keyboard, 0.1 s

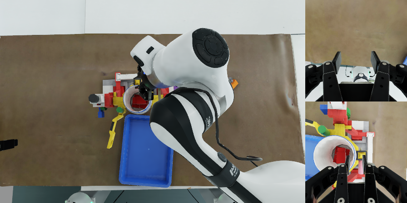R -51 559 131, -43 90 4, -6 -7 100, 29. L -482 550 -75, -1 100 0, 100 1 9, 58. Camera 858, 0 99 12, 100 0 0

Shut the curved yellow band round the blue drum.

R> r9 s4 e1 x29
